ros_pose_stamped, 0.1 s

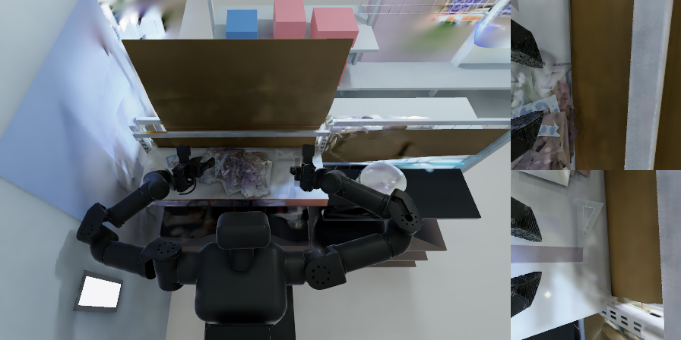R 470 -252 72, 60 -4 -80, -8 -100 -1, 39. L 537 190 63, 76 -28 -58, -19 -96 21, 54. Camera -134 -42 1161, 48 0 -88, 0 -100 0
right_pose: {position: {x: 0.4699, y: -0.2520, z: 0.0717}, orientation: {x: 0.947, y: -0.037, z: 0.320, w: 0.009}}
right_gripper: {position: 0.0387}
left_pose: {position: {x: 0.5367, y: 0.1899, z: 0.0634}, orientation: {x: 0.889, y: -0.041, z: 0.435, w: 0.138}}
left_gripper: {position: 0.0544}

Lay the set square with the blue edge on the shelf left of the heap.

right_pose: {position: {x: 0.4699, y: -0.2520, z: 0.0717}, orientation: {x: 0.947, y: -0.037, z: 0.319, w: 0.009}}
right_gripper: {position: 0.0398}
left_pose: {position: {x: 0.5335, y: 0.1668, z: 0.0560}, orientation: {x: 0.888, y: -0.032, z: 0.435, w: 0.144}}
left_gripper: {position: 0.0557}
